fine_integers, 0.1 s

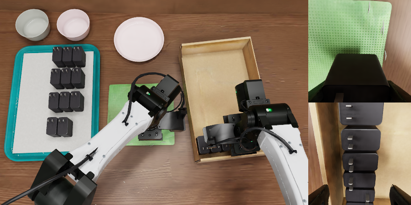R 265 -230 131, -1 -1 -100, 99 13 -1, 63. L 303 10 86, 0 1 -100, -100 -3 0, 56. Camera 149 2 877, 28 0 -96, 1 -100 1
26476,-23008,13137,20691,23626,-177,6335,30310,1014,8551,-22511,21856,123,5601

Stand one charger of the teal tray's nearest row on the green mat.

26474,-23005,13139,20707,23604,-150,6292,30159,1201,8164,-22498,21792,310,4003
